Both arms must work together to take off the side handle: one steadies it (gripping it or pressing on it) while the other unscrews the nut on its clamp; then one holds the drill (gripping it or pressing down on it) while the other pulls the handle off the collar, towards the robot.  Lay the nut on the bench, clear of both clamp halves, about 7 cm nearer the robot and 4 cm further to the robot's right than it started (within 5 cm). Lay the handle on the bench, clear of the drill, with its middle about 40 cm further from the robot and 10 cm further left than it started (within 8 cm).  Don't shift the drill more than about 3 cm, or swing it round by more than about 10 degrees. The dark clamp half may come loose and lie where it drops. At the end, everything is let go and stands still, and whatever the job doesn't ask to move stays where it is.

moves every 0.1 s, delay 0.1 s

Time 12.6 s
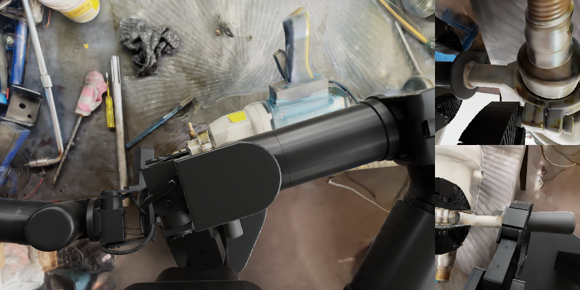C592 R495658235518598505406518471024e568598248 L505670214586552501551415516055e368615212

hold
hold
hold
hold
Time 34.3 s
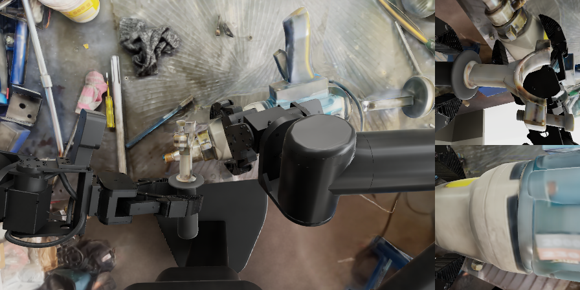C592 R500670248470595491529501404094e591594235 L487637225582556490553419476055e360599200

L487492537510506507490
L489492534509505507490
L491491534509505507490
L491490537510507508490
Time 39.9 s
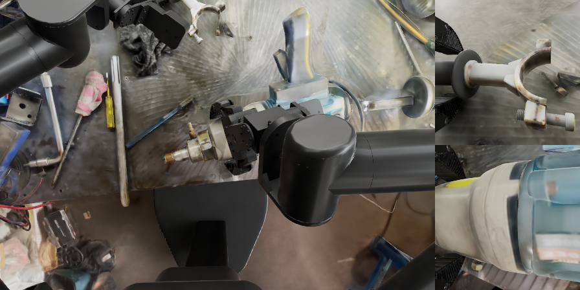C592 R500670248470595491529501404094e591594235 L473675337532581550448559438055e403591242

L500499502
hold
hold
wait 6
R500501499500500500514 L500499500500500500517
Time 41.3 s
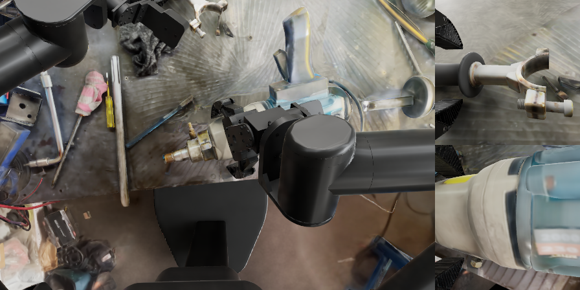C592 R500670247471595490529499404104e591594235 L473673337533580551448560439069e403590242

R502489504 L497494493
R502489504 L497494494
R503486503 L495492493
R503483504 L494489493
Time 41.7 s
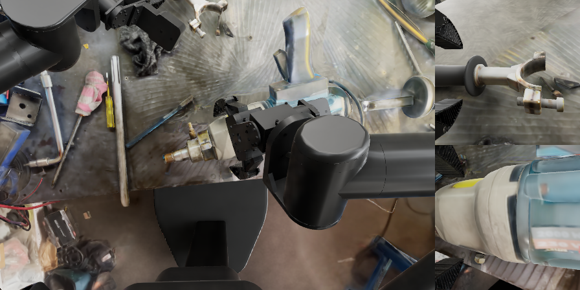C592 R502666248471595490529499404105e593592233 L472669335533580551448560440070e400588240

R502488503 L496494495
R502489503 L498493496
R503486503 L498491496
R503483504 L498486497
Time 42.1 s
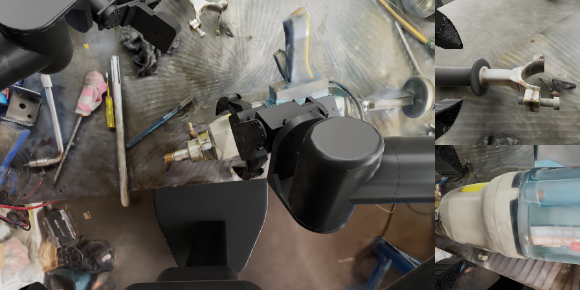C592 R503661248471595490529499404105e594589232 L471665333533580551448560439070e398585239

R502488504 L499492498
R502489504 L499492498
R503486504 L498491497
R503483505 L499486498
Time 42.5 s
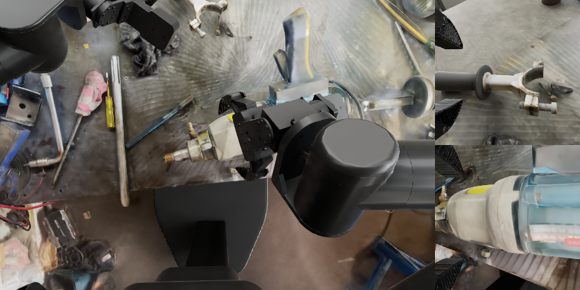C592 R504657248471595490530499404105e595587230 L470660333533580551448560439070e397583238

R502488505 L499492498
R500494504 L500498498
R500497502 L499503498
R499498502 L499503498
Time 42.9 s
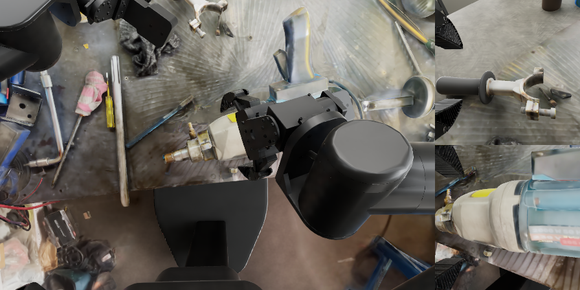C592 R505654249470595490529500404105e595586229 L470657333533580551448560439070e397582237

R499498502 L499503498
R500498502 L499503498
R500498501 L499502498
L499502499
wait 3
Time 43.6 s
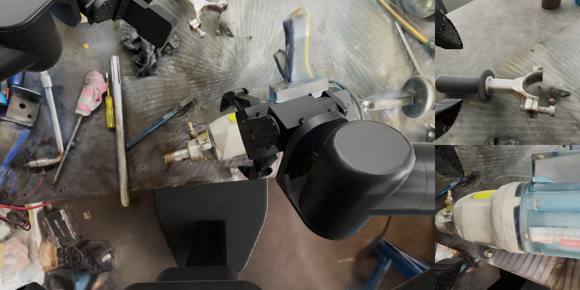C592 R505654249470595491529500404105e596586229 L470658333533580551448560439070e397582237

hold
hold
hold
hold
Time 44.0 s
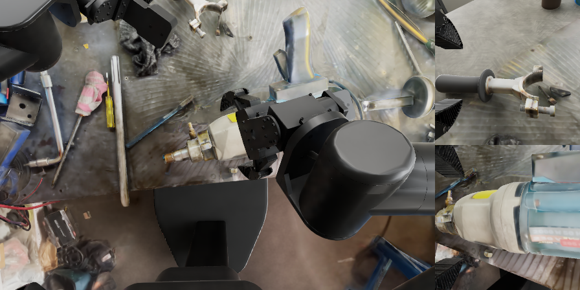C592 R505654249470595491529500404105e596586229 L470658333532580550448560439070e397582237

hold
hold
hold
hold
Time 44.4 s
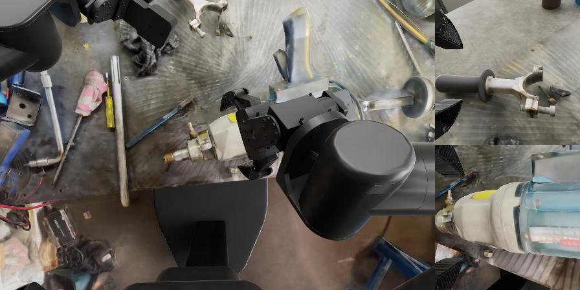C592 R505654249470595491529500404105e596586229 L470658333532580550448560439070e397582237

hold
hold
hold
hold
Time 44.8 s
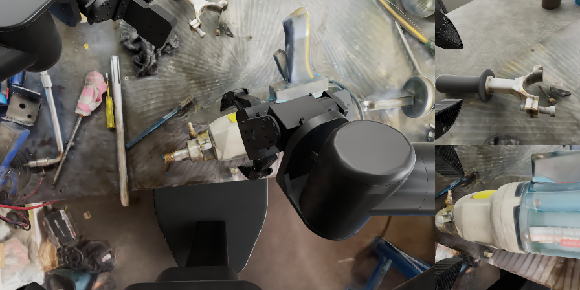C592 R505654249470595491529500404105e596586229 L470658333532580550448560439070e397582237

done
